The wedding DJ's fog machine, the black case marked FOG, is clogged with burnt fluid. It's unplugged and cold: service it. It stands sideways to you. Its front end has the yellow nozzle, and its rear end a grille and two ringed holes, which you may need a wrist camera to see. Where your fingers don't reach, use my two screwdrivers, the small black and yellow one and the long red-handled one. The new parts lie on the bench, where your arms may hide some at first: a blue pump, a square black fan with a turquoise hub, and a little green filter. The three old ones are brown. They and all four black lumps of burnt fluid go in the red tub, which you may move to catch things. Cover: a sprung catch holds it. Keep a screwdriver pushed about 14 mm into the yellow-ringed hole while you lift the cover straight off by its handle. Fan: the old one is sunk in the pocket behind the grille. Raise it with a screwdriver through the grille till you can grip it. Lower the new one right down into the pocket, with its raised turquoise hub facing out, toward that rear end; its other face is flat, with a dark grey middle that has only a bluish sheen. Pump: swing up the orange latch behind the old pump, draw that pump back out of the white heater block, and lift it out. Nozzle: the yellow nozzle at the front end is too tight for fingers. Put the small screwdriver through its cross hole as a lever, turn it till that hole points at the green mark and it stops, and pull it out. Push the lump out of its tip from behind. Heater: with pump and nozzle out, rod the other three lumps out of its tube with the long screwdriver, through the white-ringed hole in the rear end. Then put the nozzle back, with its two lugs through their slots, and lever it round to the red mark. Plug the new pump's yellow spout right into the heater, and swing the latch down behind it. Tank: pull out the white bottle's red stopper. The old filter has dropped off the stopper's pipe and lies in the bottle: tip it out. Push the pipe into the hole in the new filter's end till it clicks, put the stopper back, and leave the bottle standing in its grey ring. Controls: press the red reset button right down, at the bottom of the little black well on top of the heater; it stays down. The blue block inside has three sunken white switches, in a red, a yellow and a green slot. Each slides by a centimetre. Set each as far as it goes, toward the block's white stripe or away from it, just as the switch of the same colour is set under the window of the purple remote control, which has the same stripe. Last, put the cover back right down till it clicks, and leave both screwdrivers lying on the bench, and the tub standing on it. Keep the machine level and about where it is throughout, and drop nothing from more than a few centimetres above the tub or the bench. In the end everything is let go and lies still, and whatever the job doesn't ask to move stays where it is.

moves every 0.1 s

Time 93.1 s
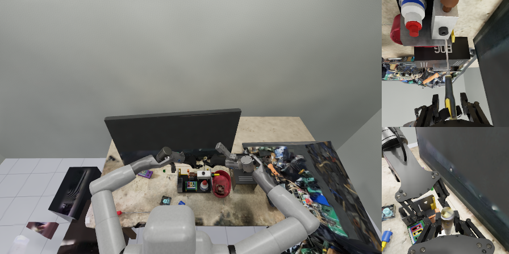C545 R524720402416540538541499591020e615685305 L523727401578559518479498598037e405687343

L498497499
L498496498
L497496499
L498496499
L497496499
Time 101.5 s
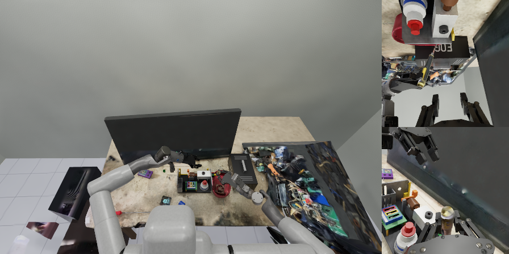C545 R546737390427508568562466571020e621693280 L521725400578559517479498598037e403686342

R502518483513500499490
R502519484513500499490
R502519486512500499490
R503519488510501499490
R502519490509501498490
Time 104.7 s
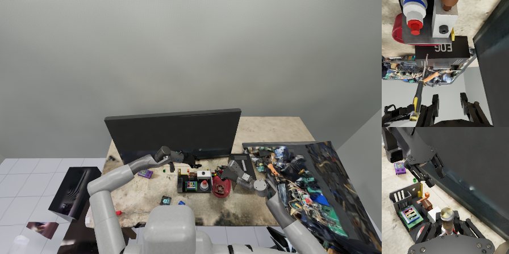C545 R541716385430538561558482579019e620693272 L521725400579559517480498598037e403686342

R481468492489496487490
R487480490491495486490
R497495490491495485490
R501504489492495485490
R505513488493494485490
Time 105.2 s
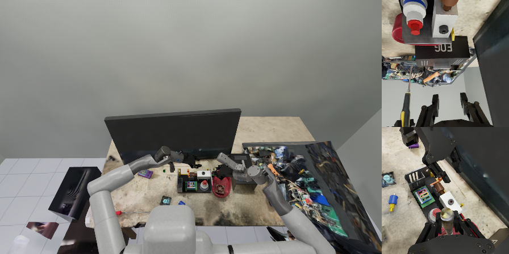C545 R537713379438564546548484586019e620690284 L521725400578559517480498598037e403686342

R507519486493494484490
R510524485493494484490
R511528484494493484490
R507519490496496490490
R506519489496496491490
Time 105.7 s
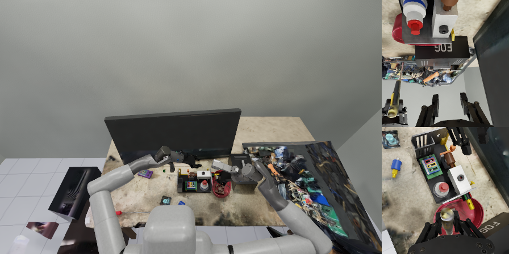C545 R542724373453582533534483592019e620688289 L521725400579559517480498598037e403686342

R511526486496494487490
R508524487496495489490
R508524488496495490490
R512528486495494487490
R508524487496494489490
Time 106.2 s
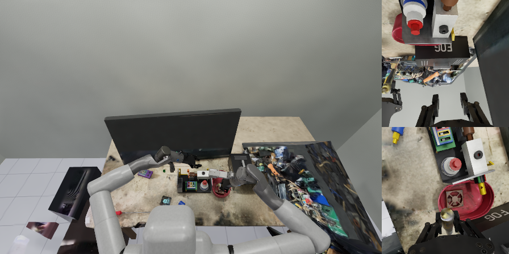C545 R548736367470593523522483596019e619687292 L521725400579559517480498598037e403686342

R508524487496494489490
R513529486496494487490
R510525488496495489490
R510526487496495489490
R513529487495494487490e496489509
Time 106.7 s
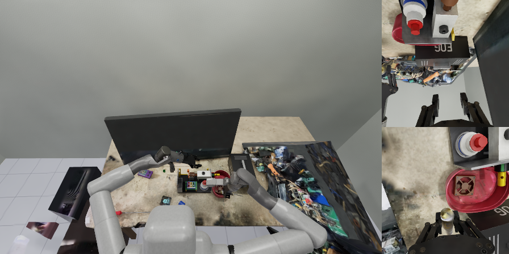C545 R555750360490598514509487599019e618686296 L521725400579559517480498598037e403686342

R510526487495495489490e496487509
R513523491498495488490
R516527490497494487490
R513525488496495489490
R514526489496495489490
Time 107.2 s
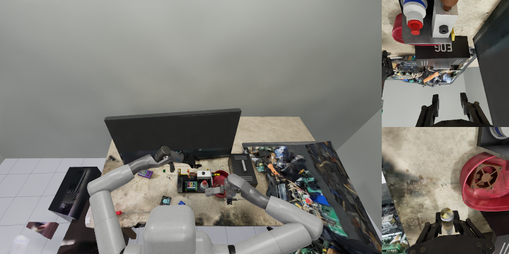C545 R561762356508599509499491600019e616683301 L521725400579559517480498598037e403686342

R517529489496494487490e490484518
R515527489496495488490e489483519
R518525492498495487490
R519528492498494487490
R513524490497495490490
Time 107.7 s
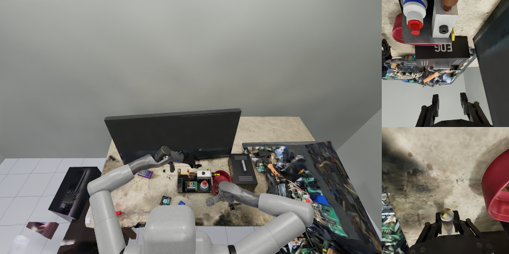C545 R570776352530595506488498599019e611678311 L521725400579559517480498598037e403686342

R507519494498498495490
R504518498499499497490
R503518499e495504510
R501516499
R501509499500500500515
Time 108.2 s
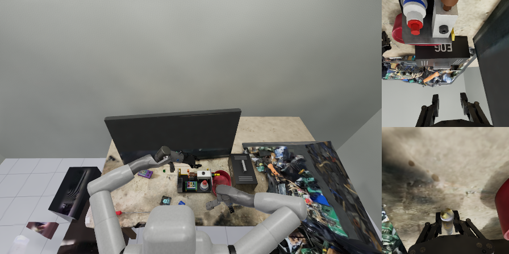C545 R572784351534594505486499599019e609680316 L521725400579559517480498598037e403686342

R501503499500500500515
R500500500500500500512
R500500500
hold
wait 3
R500489500
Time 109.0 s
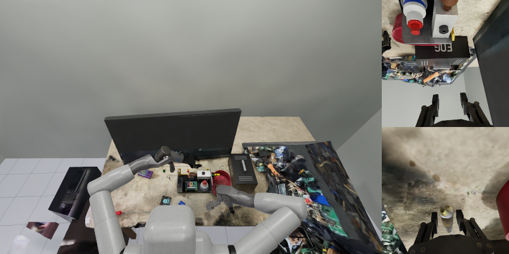C545 R572784351534594505486499599032e609680315 L521725400579559517480498598037e403686342

R500478500
R499468503
R499464502
R500477503
R500492503
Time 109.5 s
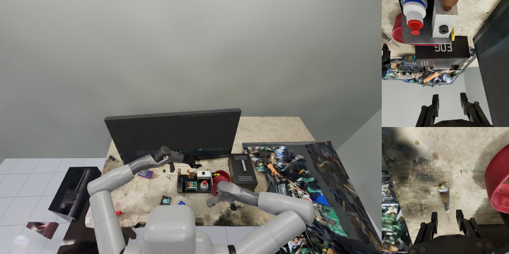C545 R572771351534594505486499599032e610673311 L521725400579559517480498598037e403686342

hold
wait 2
L495502498499499500500
L490505496498497499500
L488506495497496499500
L488507494496496499500
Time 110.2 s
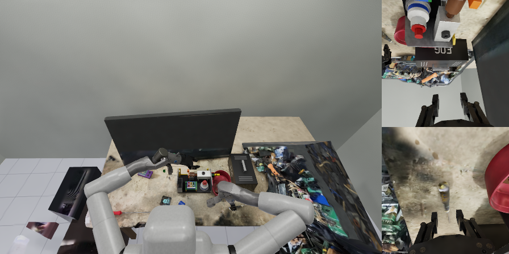C545 R572771351534594505486499599032e610673310 L518727399578559519475502597037e399688340

L488506494497496499500
L487507494497495499500
L488507494497496499500
L490506495497497499500
L489506495497496499500
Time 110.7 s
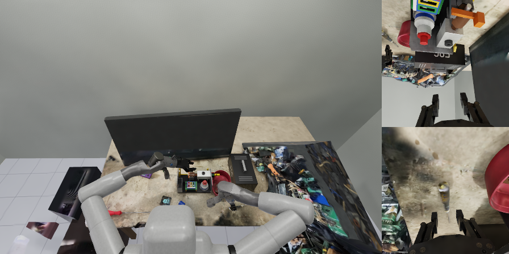C545 R572771351534594505486499599032e610673310 L512729396578559522468507595037e393690336

L488506495497496499500
L488506494497496499500
L488506494497496499500
L488507494497496499500
L487507495497495499500
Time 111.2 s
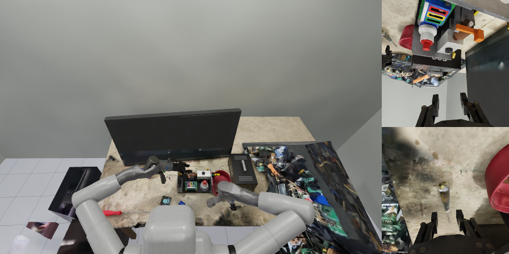C545 R572771351534594505486499599032e610673310 L505732394577559525461512591037e387692332

L487507494497495499500
L490505495498497499500
L490505495498497499500
L489506495497496499500
L488507495497496499500
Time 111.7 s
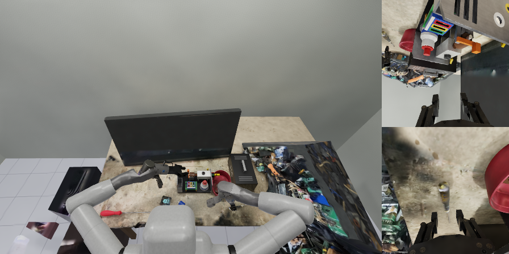C545 R572771351534594505486499599032e610673310 L500735392576558527456517588037e383694327

L488506495497496499500
L488506494497495499500
L488507494497495499500
L488507494497496498500
L489506496498497499500
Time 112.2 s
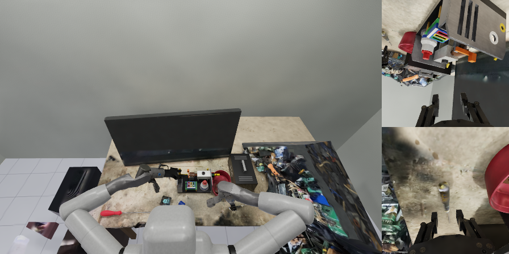C545 R572771351534594505486499599032e610673310 L493738389575558530449522583037e378695321

L489506496498496499500
L489507494497496499500
L487508494496496499500
L487508494497496499500
L487508495497495499500
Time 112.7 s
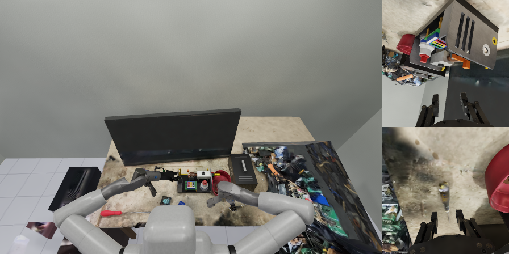C545 R572771351534594505486499599032e610673310 L488740387574558533445526579037e374696316

L488508494496495499500
L488508494497496499500
L489507495498497499500
L489507495497496499500
L488507495496495499500
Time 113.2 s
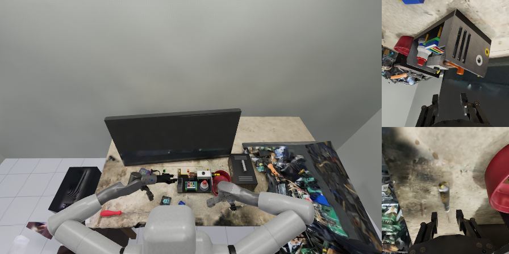C545 R572771351534594505486499599032e610673310 L482743384573558535440532573037e371697310

L487508494496495499500
L487508494497496499500
L487508494497496499500
L488507494497496499500
L488507494496495499500
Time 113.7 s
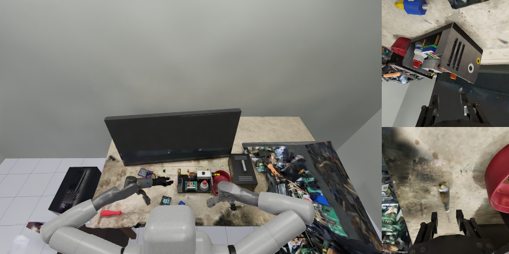C545 R572771351534594505486499599032e610673310 L476746382572559538435536567037e368697303

L491506496497496499500
L491506496498497499500
L489507495497496499500
L487508494496495499500
L487507494496495499500
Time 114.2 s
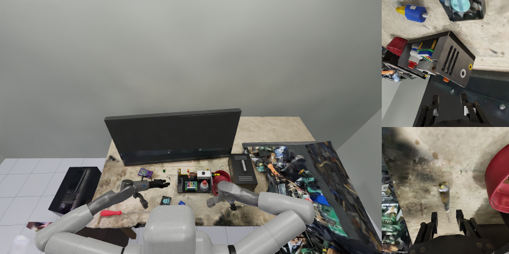C545 R572771351534594505486499599032e610673310 L469749379570560540431542559037e366697297

L487507494496495499500
L487507494496495499500
L489507495496496499500
L489507495496496499500
L488507495496495499500
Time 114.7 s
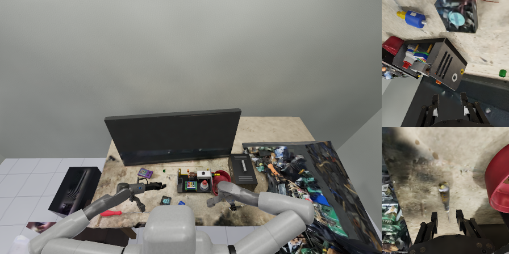C545 R572771351534594505486499599032e610673310 L463751377568561542427547550037e365697290

L487507494496494499500
L487507494496494499500
L487507494495495499500
L488507494495495499500
L487507494495495499500
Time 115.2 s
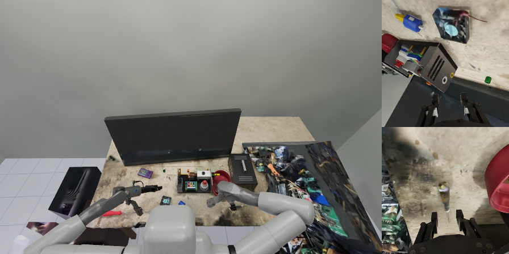C545 R572771351534594505486499599032e610673310 L457754375565563543424552539037e364697284

L487507494495495499500
L487507494495494499500
L487508493495494499500
L487507494495494499500
L490506496496496500500
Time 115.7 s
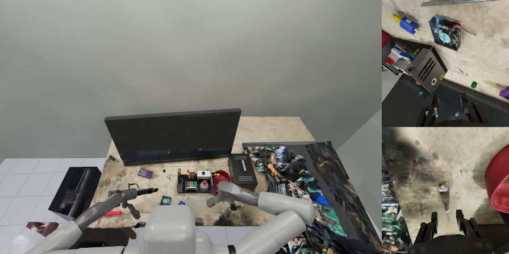C545 R572771351534594505486499599032e610673310 L451756372562565544422556527037e363696278

L490506495496496499500
L488506494495495499500
L486507493494494499500
L487506493494494499500
L487507494494494499500
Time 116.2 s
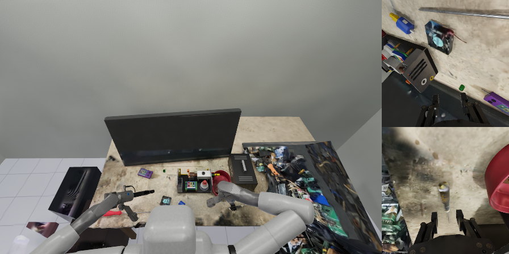C545 R572771351534594505486499599032e610673310 L445758370559567544421559516037e364695273

L488506494494494499500
L487507494494494499500
L486506494494493499500
L486507493494493499500
L489505494495495499500
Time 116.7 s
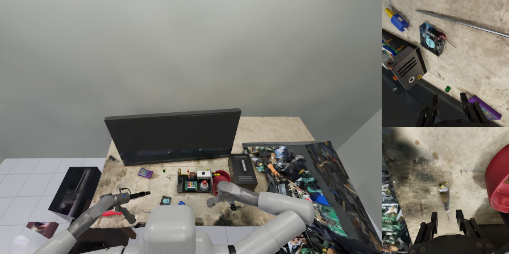C545 R572771351534594505486499599032e610673310 L439761367556570544421562501037e364695268

L490505494494495499500
L487506495494494499500
L485505495494493499500
L485505494493493499500
L491504497496496499500
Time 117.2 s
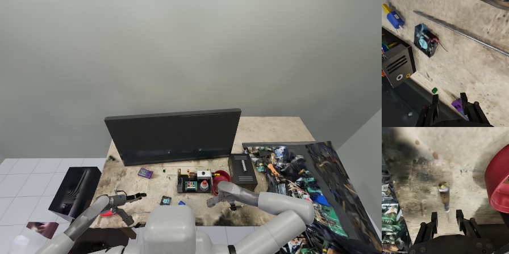C545 R572771351534594505486499599032e610673310 L433763364553574542424563485037e365694264

L490504497496495499500
L488504495493493499500
L485505495492492499500
L486504496494493499500
L486504495493493499500
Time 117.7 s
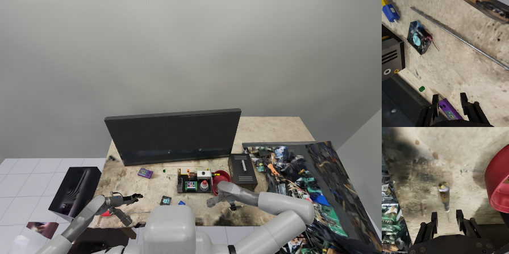C545 R572771351534594505486499599032e610673310 L427765362550577539428563469037e365693262

L486504495492492498500
L485504495493492498500
L487504496494494499500
L487504496493493499500
L486503496492492499500
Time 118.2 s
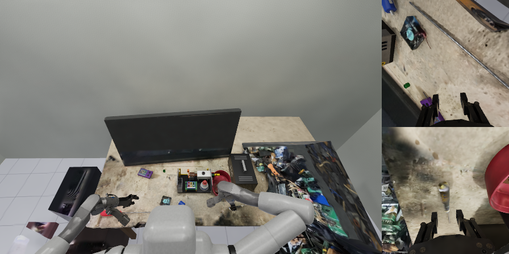C545 R572771351534594505486499599032e610673310 L422766359549580536435560454037e366693261

L485504495492492499500
L489503497494494499500
L489503497493493499500
L487503496492492498500
L485503495491492498500
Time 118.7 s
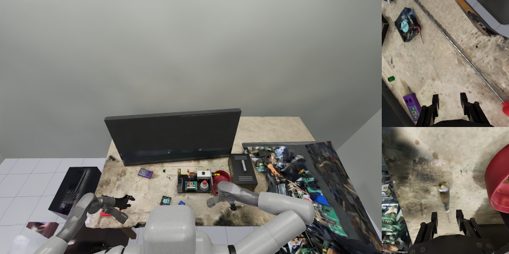C545 R572771351534594505486499599032e610673310 L415768356547583530445554437037e366692260

L489502497494495500500
L490502498495494500500
L489503496492492498500
L485503494490491498500
L485503495490491498500
